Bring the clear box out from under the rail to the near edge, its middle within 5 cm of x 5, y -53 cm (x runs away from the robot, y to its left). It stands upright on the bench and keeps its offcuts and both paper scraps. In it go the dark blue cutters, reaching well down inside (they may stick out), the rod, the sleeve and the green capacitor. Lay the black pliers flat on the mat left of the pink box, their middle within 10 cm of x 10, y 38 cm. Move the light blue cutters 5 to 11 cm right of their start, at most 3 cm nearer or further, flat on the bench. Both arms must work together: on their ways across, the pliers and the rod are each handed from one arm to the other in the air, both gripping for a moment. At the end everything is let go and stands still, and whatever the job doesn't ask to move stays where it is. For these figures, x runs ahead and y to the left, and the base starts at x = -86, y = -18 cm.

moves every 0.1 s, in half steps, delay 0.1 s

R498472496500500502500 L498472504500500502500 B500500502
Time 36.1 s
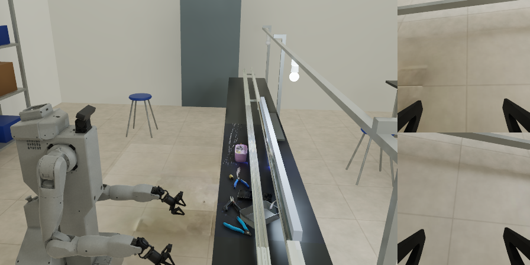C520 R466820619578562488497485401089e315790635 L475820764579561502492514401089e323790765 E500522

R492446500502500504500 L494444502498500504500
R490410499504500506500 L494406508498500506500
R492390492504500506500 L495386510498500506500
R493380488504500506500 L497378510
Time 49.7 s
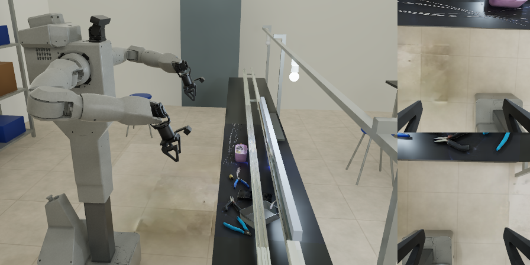C520 R477649600540591497493500400089e365579545 L492632787535594499493501400089e390577856 E500522

B519504500
B519504499
B519504499
B519504499
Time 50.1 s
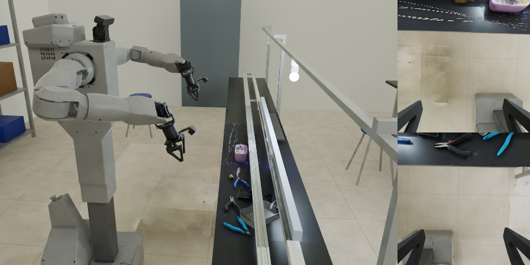C520 R482649600540591497493500400089e370579546 L497632787535594499493501400089e395577857 E500522

B519504499
B519504499
B519504500
B519503500
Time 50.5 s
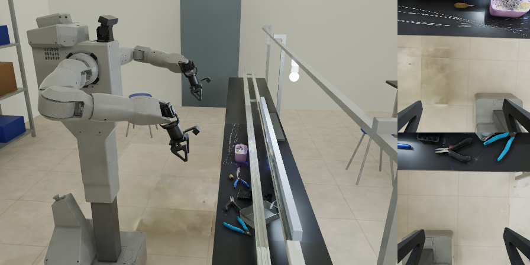C520 R486649600540591497493500400089e374579546 L501632787535594498493501400089e399577857 E500522

B519503499
B519503499
B519504499
B519504499
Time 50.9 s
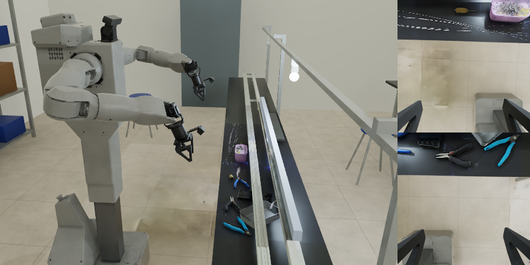C520 R491649600540591497493500400089e378579546 L506632787535594498493501400089e404577857 E500522

B519504499
B519504500
B519504500
B519504499
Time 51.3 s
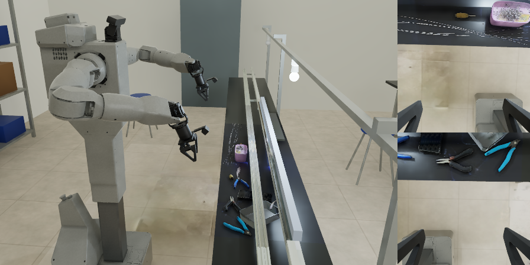C520 R496649601540591497493500400089e383579547 L511632788535594498493501400089e409577857 E500522

B519504499
B520504499
B520504499
B520503499
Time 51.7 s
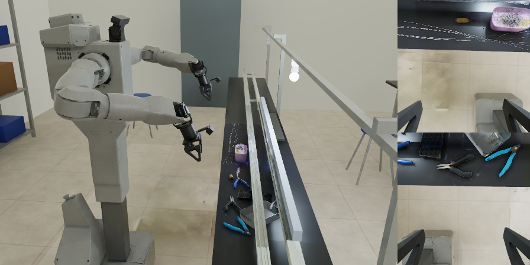C520 R501649601540591497493500400089e388579547 L517632788535594498493501400089e415577858 E500522

B519503500
B519503500
B519504499
B519504499
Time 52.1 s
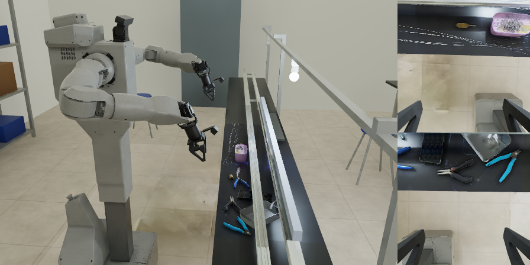C520 R506649601540591497492500400089e393579547 L522632788535594498493501400089e420577858 E500522

B519504499
B519504499
B519504499
B519504499
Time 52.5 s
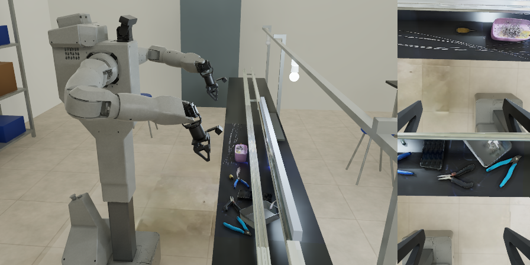C520 R510649601540591497492500400089e397579547 L526632788535594498493501400089e424577858 E500522

B519504499
B519504500
B519504500
B519503499
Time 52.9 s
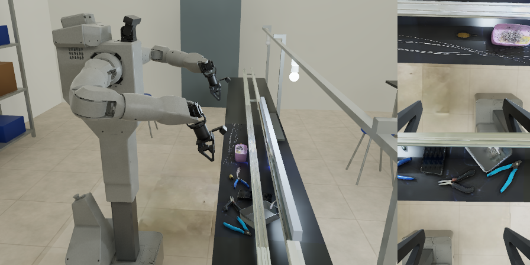C520 R515649601540591497492500400089e402579548 L532632788535594498492501400089e430577858 E500522

B519503499
B519503499
B519504499
B519504500
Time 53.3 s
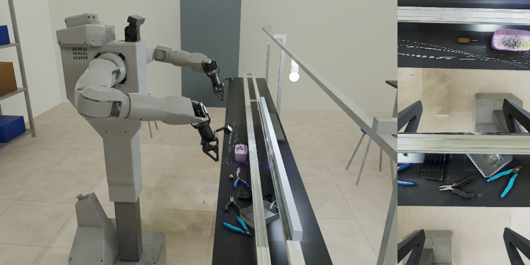C520 R519649601540591497492500400089e406579548 L536632788535594498492501400089e434577858 E500522

B519504500
B519504499
B519504499
B519504499
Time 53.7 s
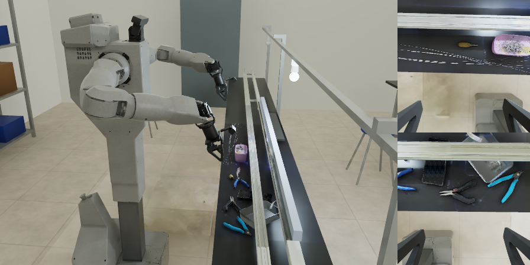C520 R524649601540591497492500400089e411579548 L541632788535594498492501400089e439577859 E500522

B519504499
B519504499
B520504499
B520504500
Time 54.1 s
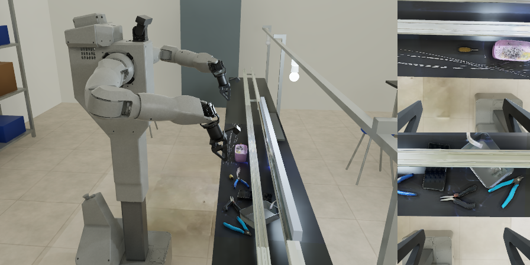C520 R529649601540591497492500400089e416579548 L546632788535594498492501400089e444577859 E500522

B520503500
B519503499
B519503499
B519504499
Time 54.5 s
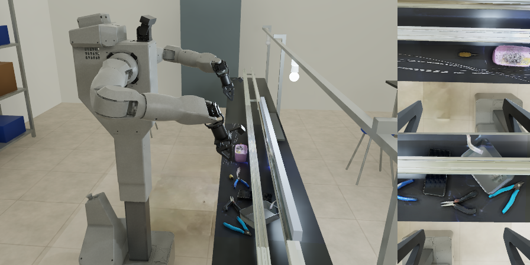C520 R534649601540591497492500400089e421579549 L552632788535594498492501400089e450577859 E500522

B519504499
B519504499
B514503500
B509502500
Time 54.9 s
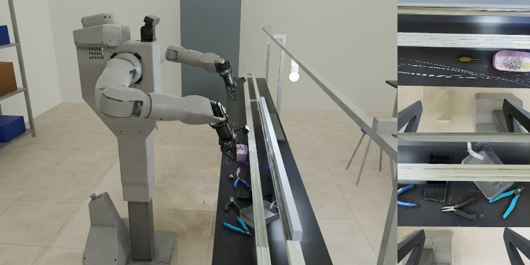C520 R538649602540591496492500400089e425579549 L556632788535594498492501400089e454577859 E500522

B505502500
hold
hold
hold
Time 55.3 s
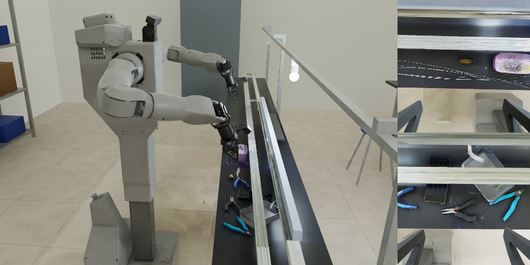C520 R540649602540591496492500400089e426579549 L557632788535594498492501400089e456577859 E500525

E500676
E500676
E500634
E500560
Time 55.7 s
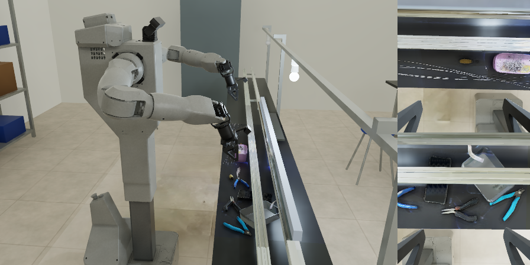C520 R540649602540591496492500400089e427579549 L557632788535594498492501400089e456577859 E500547

E500513
hold
hold
R498524500502484498494 L497516484498512496495
R494548500504470494494 L493532468495522492495
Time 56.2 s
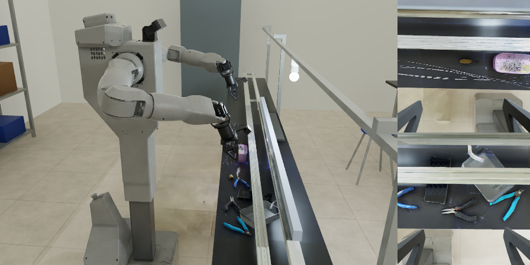C520 R540649602542591498494501400088e426579549 L558632788536593497491500400088e456577859 E500557

R485568493502464496489 L485546461495528492491
R479578488500464498492 L479556458496530494494
R483570485502464496488 L481554459495528492490
R487562491502464494493 L485552459495528492493
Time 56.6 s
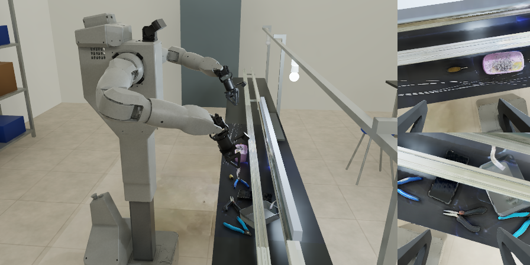C520 R539662604545588514525503403071e424581549 L557641779541590485469498405075e455579859 E500557

R489562491502464494489 L483552457495528492490
R489564491504462494493 L485550459495528492494
R489568491504462494489e498526504 L484550455495530492490
R489570493502464494493e502530506 L486550453495530492493
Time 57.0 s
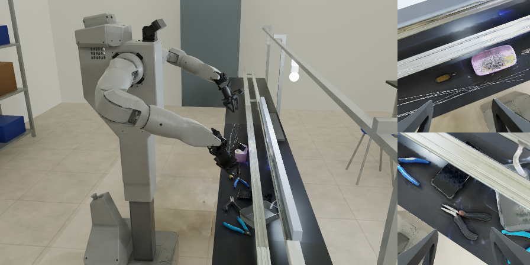C520 R537672602544586526547503412058e422582549 L555649772543587475453498412063e454582859 E500557

R486582501503456492488e511536507 L486550453495528490490
R476604506504450494492e519542511 L487550457495528490494
R476584498502468500500 L490532475496516496500
R480566496502478502493 L492526481498512498494
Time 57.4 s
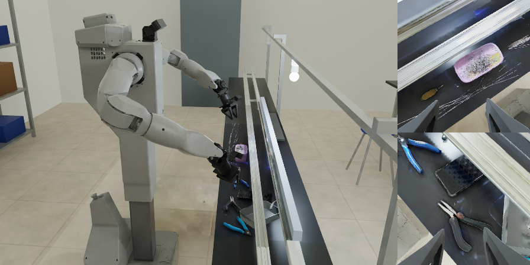C520 R535688601539583539569501428044e424588550 L552659763542583463435498424051e456585858 E500557

R494542502504478496493 L496524478498514496494
R504534502502478494500 L496526476498516494500
R502528498500488498500 L495518482498510498500
R494526504502488500495 L493516489498508498500
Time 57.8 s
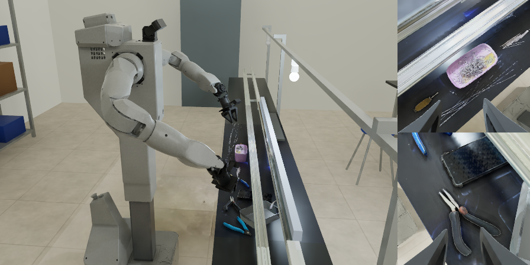C520 R535693601536581545578500437036e427591551 L552662759541581458429500430045e458586857 E500557

R494524500502486498495 L495514488498508498500
R496524498500488498500e502520506 L497514490500508498500
R496522498500490498500e500520506 L495514490500506500500e500516496
R490524503500490500500 L495512490498506498500e498518496
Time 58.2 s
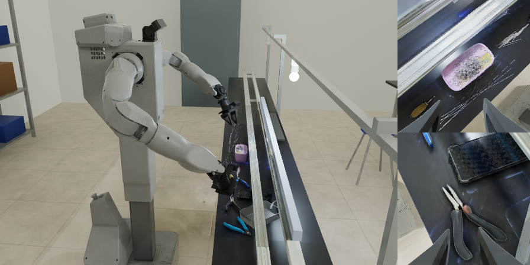C520 R535696602534580549583499444031e428594552 L552664757541580455426501433045e458588857 E500557

R490520501500494502500 L492514495
R496512502500494500500 L488520495500504502495
R498512500500492498500 L491514493500504500495
R498514498500492498500 L497510492500504498500
